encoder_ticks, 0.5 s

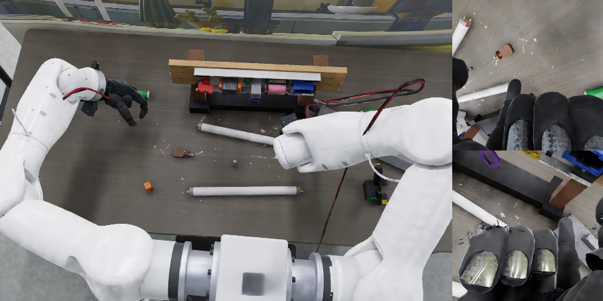R joints 40 -75 -57 -123 -117 -46 -13, 437 -143 239, 93 -32 -16, 13 -10 99, 30, tips 0 -136 203, 4 -170 195, 2 -128 109, 15 -127 98, 24 -125 89. L joints 25 -22 -14 -76 -10 -29 -56, 415 331 186, -67 -46 -59, 72 -17 -68, 49, tips -27 129 196, -17 186 192, -18 123 105, -6 123 92, 0 126 80. Camera -41 48 1253, 34 1 -94, 7 -100 1
2499,1189,1402,648,712,1527,1903,30,0,-136,203,4,-170,195,2,-128,109,15,-127,98,24,-125,89,2336,1794,1883,1179,1937,1718,1416,49,-27,129,196,-17,186,192,-18,123,105,-6,123,92,0,126,80

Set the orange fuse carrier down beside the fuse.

2510,1196,1481,614,921,1518,1919,32,1,-136,203,4,-170,195,2,-128,109,15,-127,98,24,-125,89,2336,1794,1883,1179,1937,1718,1416,50,-27,128,196,-16,185,192,-18,123,105,-6,123,93,0,126,80
